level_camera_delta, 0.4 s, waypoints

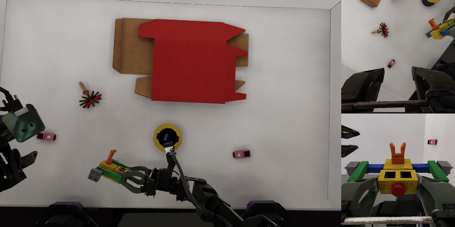R -118 683 -119, -98 0 19, 0 100 -1, 59. L -298 534 -24, 5 100 7, 49 4 -87, 53. Camera 854, 1 100 7, 100 -1 0

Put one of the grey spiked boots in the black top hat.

R504505502500501499460 L538495473496534503499
